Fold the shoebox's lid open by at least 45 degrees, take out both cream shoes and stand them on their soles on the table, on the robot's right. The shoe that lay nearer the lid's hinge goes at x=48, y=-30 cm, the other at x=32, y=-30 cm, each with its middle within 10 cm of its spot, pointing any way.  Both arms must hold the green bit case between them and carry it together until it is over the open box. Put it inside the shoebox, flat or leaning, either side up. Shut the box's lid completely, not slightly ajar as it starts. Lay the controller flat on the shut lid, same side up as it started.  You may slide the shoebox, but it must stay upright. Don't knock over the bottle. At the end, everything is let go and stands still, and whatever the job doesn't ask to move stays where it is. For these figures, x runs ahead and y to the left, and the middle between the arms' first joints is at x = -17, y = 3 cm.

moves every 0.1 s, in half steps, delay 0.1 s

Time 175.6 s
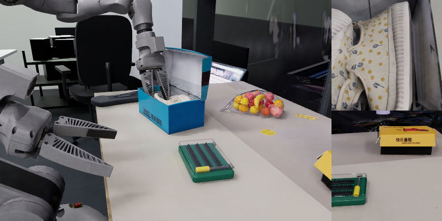C520 R479557360591540510513497401119e314506359 L496573478524590465412505453048e400486540

L498508500
L498508500
L496508500
L496506500
L498506500
L498506500
L496506500
L496506500
L498506500
L498506500
L496506500500500502495
L496506500500500502495
L498506500500500502490
L500506502500498500490
L502506504502498500490
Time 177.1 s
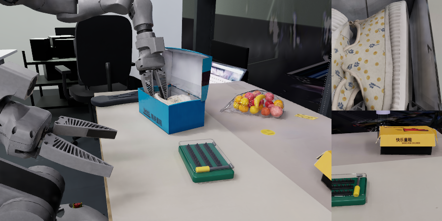C520 R479557360591540510513497401119e314506359 L496573478523591464412504453039e400487540

L500506504502500500490
L500506504502500500495
L500506504502498500495
L500462504500498500495
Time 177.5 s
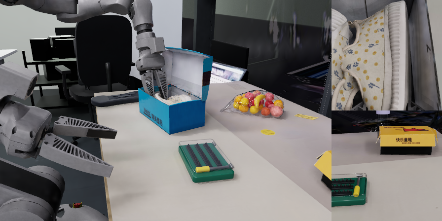C520 R479557360591540510513497401119e314506359 L496573478524591465412505453038e400485540

L498420504500498500505
L498394498498500498500
L493392492496500496500
L485396487492498495500
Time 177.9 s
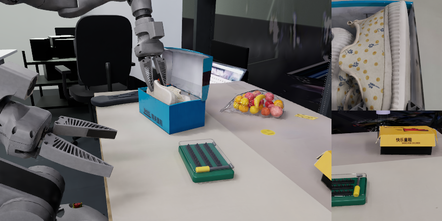C520 R479557360591540510513497401119e314506359 L495555477524590463412505453038e398480541

L477400484487498493500
L481448491492500497500e468472506
L492494503e488484503
L502496502
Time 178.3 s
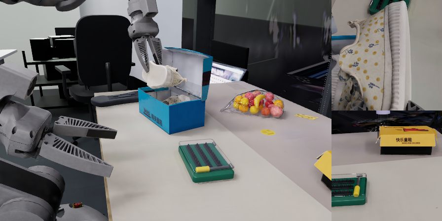C520 R479557360591540510513497401119e314506359 L491543475527587458412504453038e394475542

L502496502
hold
hold
hold
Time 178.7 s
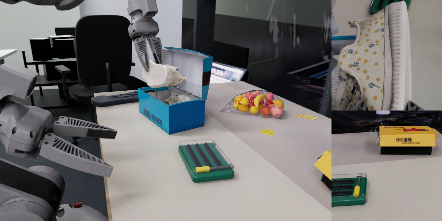C520 R479557360591540510513497401119e314506359 L492543475527587458412505452038e394475542

hold
L512500471499508492500
L526502444499514486500
L527504428497518484500
L519504451497514488500
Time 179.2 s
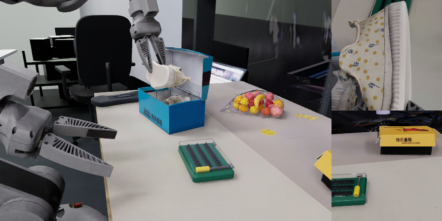C520 R479557360591540510513497401119e314506359 L496542467531584455410512459038e396477541

L517504451497514488500
L524504442499516484500
L527506430497520484500
L517504451497514490500
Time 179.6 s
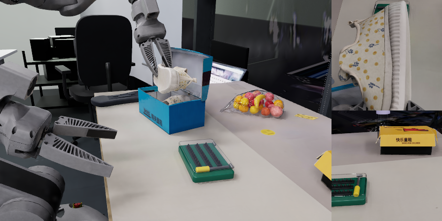C520 R479557360591540510513497401119e314506359 L500543455534580450407520469038e400481540

L519502453497512488500
L528502442499516484500
L527504428497518482500
L521498450497512488500
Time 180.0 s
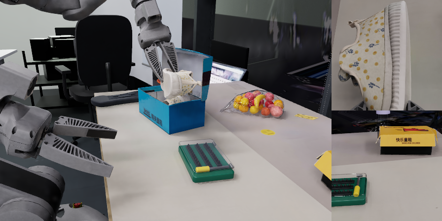C520 R479557360591540510513497401119e314506359 L505542444537575446407530478037e405485538

L519502453499514488500
L528502442499516484500
L529498430497518482500
L521496452497512488500
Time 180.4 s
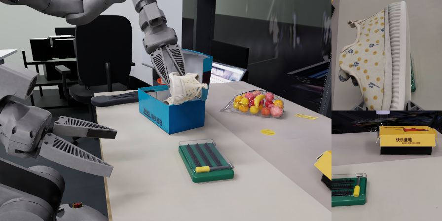C520 R479557360591540510513497401119e314506359 L510543433538571441409538487037e411490535

L521496452497514488500
L530500442497516484500
L531498430497518482500e536534469
L521496450497512488500e525526478
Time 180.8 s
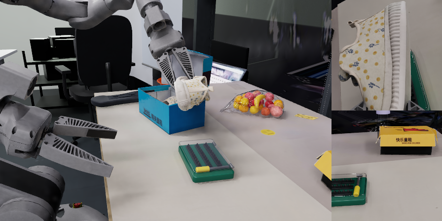C520 R479557360591540510513497401119e314506359 L515543423539566436412548496037e417494531

L512502447497514490500
L522506440499516484500
L527502428497518480500
L517498453497512488500
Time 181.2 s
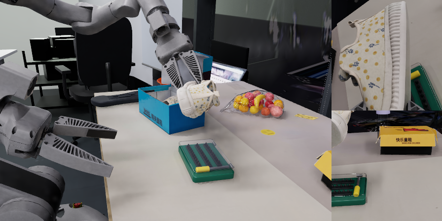C520 R479557360591540510513497401119e314506359 L518544411538561431417556504037e422498526

L511502451497512488500
L514508439499516482500
L513512429497520480500
L509514429497518478500e522532462
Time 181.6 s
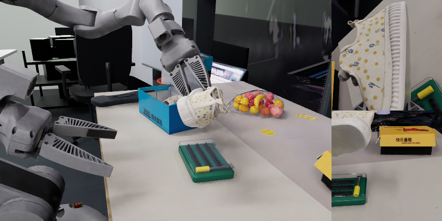C520 R479557360591540510513497401119e314506359 L521546400537556426425565512037e427502520

L501520428499518478500e518534463
L493526426497518482500
L491526428497518482500
L491528430497518480500
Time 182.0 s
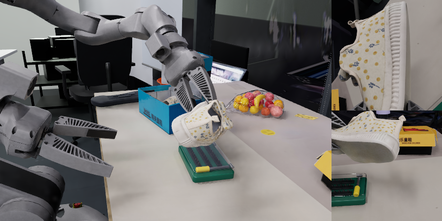C520 R479557360591540510513497401119e314506359 L520550387536550421437576519037e431507513

L489528431497518478500
L489530431499516480500
L489530431499516480500
L489528431497518480500
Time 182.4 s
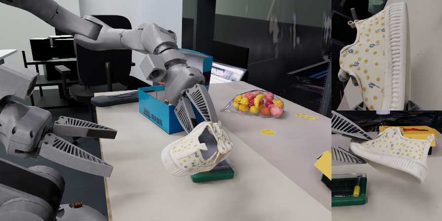C520 R479557360591540510513497401119e314506359 L518557373533544416452584525037e435510505

L491530432497516482500
L493532432499514482500e518518443
L494530438499514484500e516514443
L491520457497508492500
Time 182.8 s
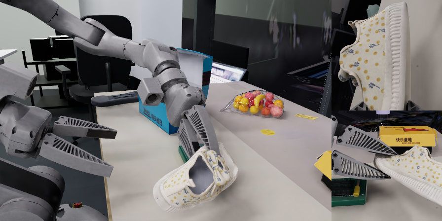C520 R479557360591540510513497401119e314506359 L517564361530539413467590528037e438512496

L494522468498504496500
L496526472498504496500
L496526474
L498518476500504496500
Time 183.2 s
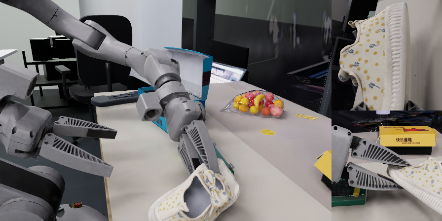C520 R479557360591540510513497401119e314506359 L516569356528537411469591528037e440514489

L499514480
L499510484
L499508488
L499506490500502498500
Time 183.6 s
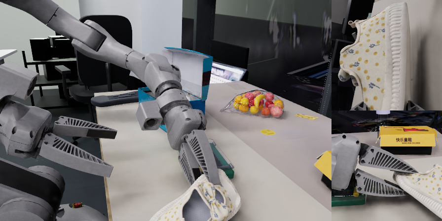C520 R479557360591540510513497401119e314506359 L516572353528537411471591528037e441514485

L497506490
L499506490
L499506490500502498500
L499506490
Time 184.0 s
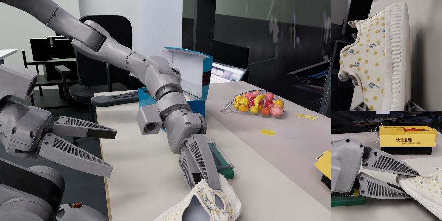C520 R479557360591540510513497401119e314506359 L516573352527536411472592528037e441513483

L498504494
L498502496
hold
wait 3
L498502500502500498539
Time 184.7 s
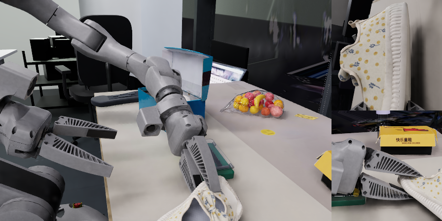C520 R479557360591540510513497401119e314506359 L516573351527536411472592529037e442513482

L498502500500500498539
L502504502500500500523
L502504502
L498496498
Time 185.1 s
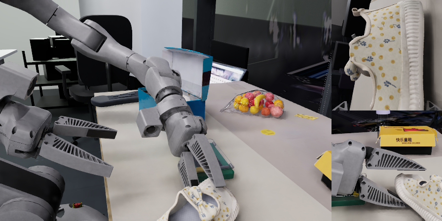C520 R479557360591540510513497401119e314506359 L516574351527536411473592529074e441513482

hold
hold
L494498528
L486496555
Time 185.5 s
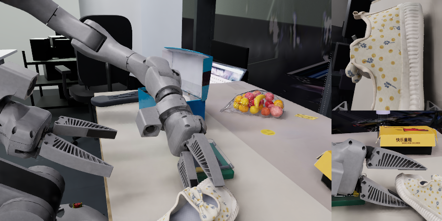C520 R479557360591540510513497401119e314506359 L515573353527536410474592529074e441513485

L485492571498498506500
L487486573499496510500
L491490549498496506500
L494476557497494512500
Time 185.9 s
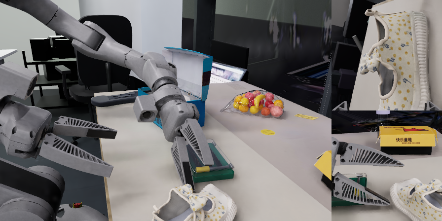C520 R479557360591540510513497401119e314506359 L512570365527536410470591527074e436514497

L493456577492490523500
L496440594490486529500
L495440599490484533500
L497436600490484535500e449492570
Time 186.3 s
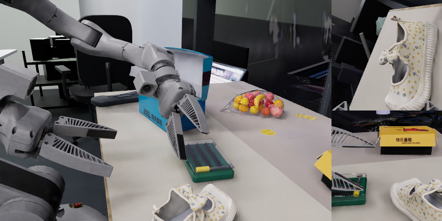C520 R479557360591540510513497401119e314506359 L511557381527533410450585517074e429513510

L495438601490486535500e448490564
L490446593490484535500
L492450591492482533500
L494466583496480530500
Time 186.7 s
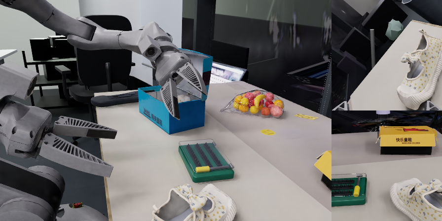C520 R479557360591540510513497401119e314506359 L511542400529533410430571503074e420509522

L493480573502476530500
L492496563506472530500
L492506557508470528500
L492510553510470525500
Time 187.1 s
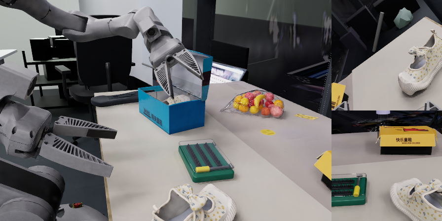C520 R479557360591540510513497401119e314506359 L511539412538541417418556490074e411503531

L492510553510470525500
L492508553510470527500e475484516
L491508551510470527500e483488511
L487512547508470528500
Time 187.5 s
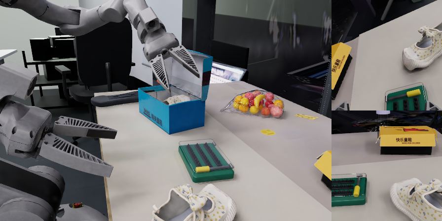C520 R479557360591540510513497401119e314506359 L510540422546554429412541474074e406498535

L491508551510470525500
L494508555515472521500
L496506554519474519500
L498510560525480516500
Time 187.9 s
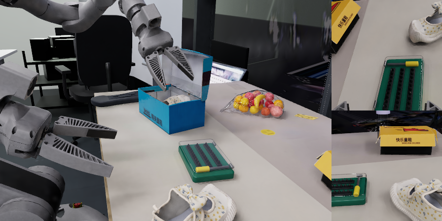C520 R479557360591540510513497401119e314506359 L509543433548568445413529460074e409494535

L500512564529484514500
L503512568533484512500
L503512568535484512500
L504506562533488510500
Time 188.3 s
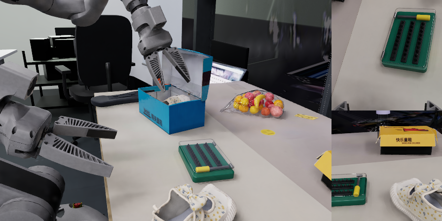C520 R479557360591540510513497401119e314506359 L506551444543584466414527457074e417484532

L523486575530486502500e533354484
L534468564524488496500
L528468530512494495500
L513486521510496499500e513452483
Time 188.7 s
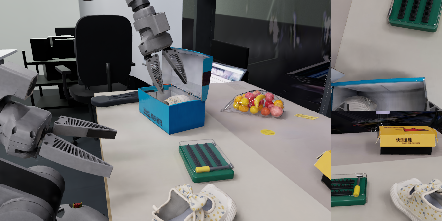C520 R479557360591540510513497401119e314506359 L508551454542589483416532456074e424464529

L502502524512494503500e517450479
L513488519510496499500
L511490513508498499500
L503500516508496503500
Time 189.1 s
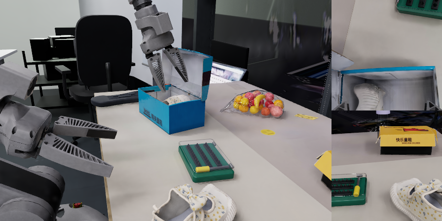C520 R479557360591540510513497401119e314506359 L508552458540591491416533456074e426457526

L503500514506496502500
L505496512506498500500
L499502512506498502500e505468486
L503500510e505464484
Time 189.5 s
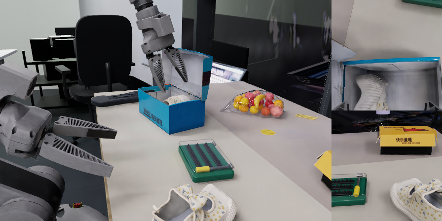C520 R479557360591540510513497401119e314506359 L507555461538593497416532456074e428454523

L512488505502498498500
L508490501
L502496500
hold
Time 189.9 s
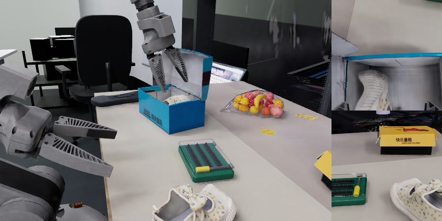C520 R479557360591540510513497401119e314506359 L509553461539592497417533455074e428450521

hold
hold
L518522505502500502495
L537548508502500500495
L532550500498502500490
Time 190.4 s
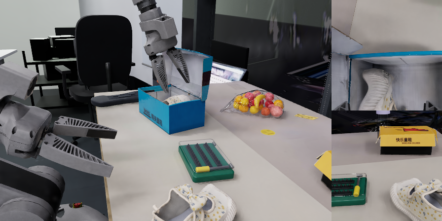C520 R479557360591540510513497401119e314506359 L513557463539592499417535456069e430451520

L524550496498502502490e517498481
L524550498498500502490e518496477
L530532494498500498490
L518520497500502498491
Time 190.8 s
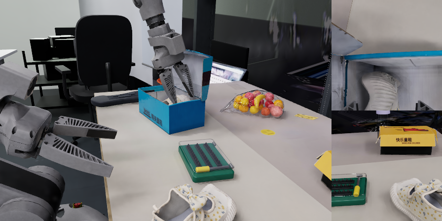C520 R479557360591540510513497401119e314506359 L518566464538592498417534456052e434452517

L502526496
L500528496e507498491
L498530496e507496489
L498520494
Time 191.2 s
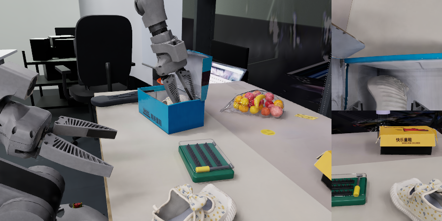C520 R479557360591540510513497401119e314506359 L518572464538592498417534456048e435453515

L498516496
L498516496
L496516498
L496518498
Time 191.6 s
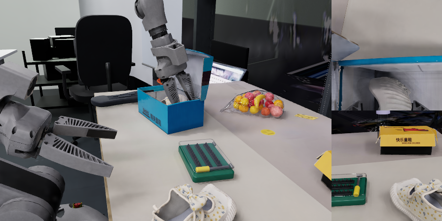C520 R479557360591540510513497401119e314506359 L519573463539592498417534456048e436454514

L496518500e504496494
L496518500e503494492
L498508500
L496506500
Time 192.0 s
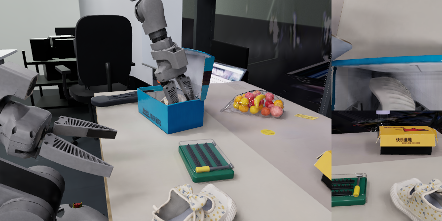C520 R479557360591540510513497401119e314506359 L519576463539592498417534457048e436453514

L496504500
L496504500
L496504498
L496504498
L496504500
L496504500
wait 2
L498502498498500500495
L498502498498500500495
L498502498500500500490
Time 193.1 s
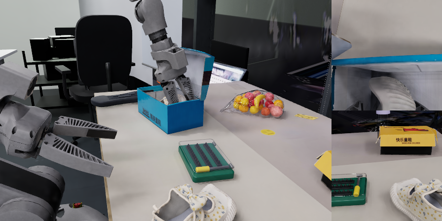C520 R479557360591540510513497401119e314506359 L519576463539592498417534456046e436453514

L498502498500500500490
L498500498500500500490
L498500500500500502495
L498500498500500502495
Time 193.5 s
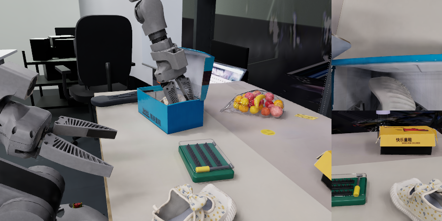C520 R479557360591540510513497401119e314506359 L519576463539592498417534456044e436452514

L490452495500500500495
L479404489500500500505
L483376487
L481374485
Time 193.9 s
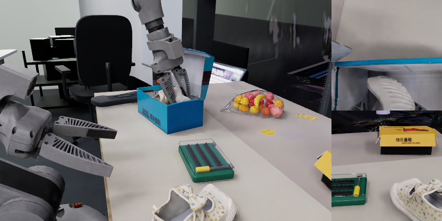C520 R479557360591540510513497401119e314506359 L513563461536593497416532456042e433446515

L479376485
L477376486
L489422493e472448494
L506468502e485472493
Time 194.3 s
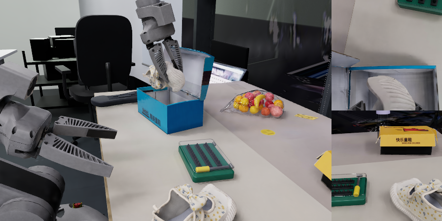C520 R479557360591540510513497401119e314506359 L507544458536593498416532456042e427436515

L512484499
L510490497
L510492497
L510492497
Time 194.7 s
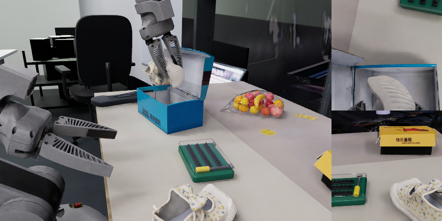C520 R479557360591540510513497401119e314506359 L507542458537593498416533456042e426434514

L508494499
L506496500
L504496500
L502498500
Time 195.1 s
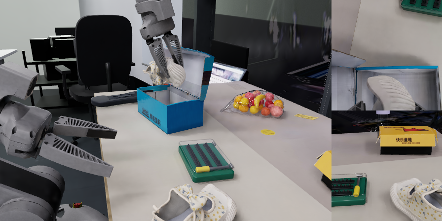C520 R479557360591540510513497401119e314506359 L508542458538592498417534456042e426434514

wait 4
L512496471490490503500
L524492444480482503500
L523496448482484503500
L520498446482482503505e514488471
L524496436478478505500e516486467
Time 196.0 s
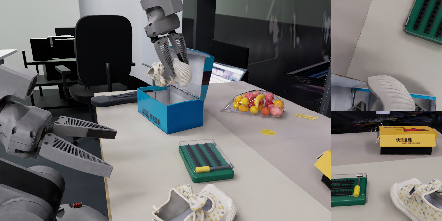C520 R479557360591540510513497401119e314506359 L512541448536593490422524442042e429434510

L529488448482484501500
L525492450482484501500
L522496440478480505500
L523496448482482505500
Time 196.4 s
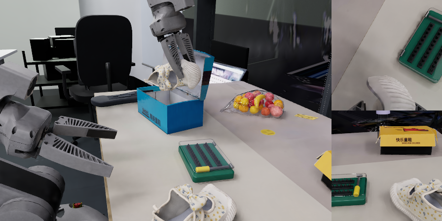C520 R479557360591540510513497401119e314506359 L518538437537591482431513429041e432433506

L522496446482482503500
L524496436478480503500
L520496446482484503500
L520496446482484503500
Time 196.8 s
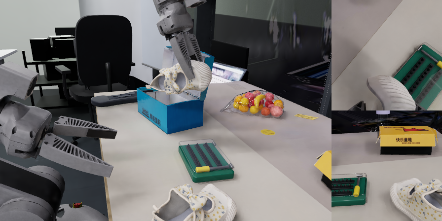C520 R479557360591540510513497401119e314506359 L522537427538589475440502420041e435435503

L524494436478480505500
L522498446482482505500
L522498446482482503500e520530495
L524496436476480504500e520538497
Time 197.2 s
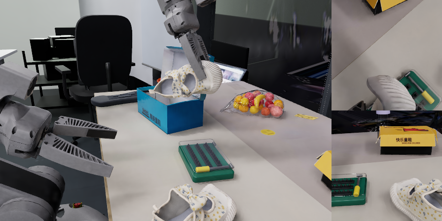C520 R479557360591540510513497401119e314506359 L528534416540586468452490413041e438438500

L517508449480484505500
L523508450480482505500
L530504440476478506500
L521506456482484503500
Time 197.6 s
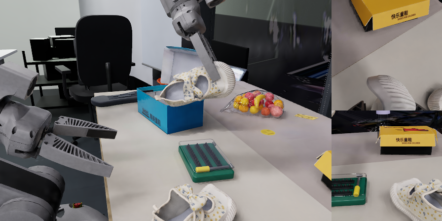C520 R479557360591540510513497401119e314506359 L533535406543581460465475410041e441444499

L523512456482482503500
L532516446476476504500
L521516458484484503500e518546495
L521520460482484505500e518552493
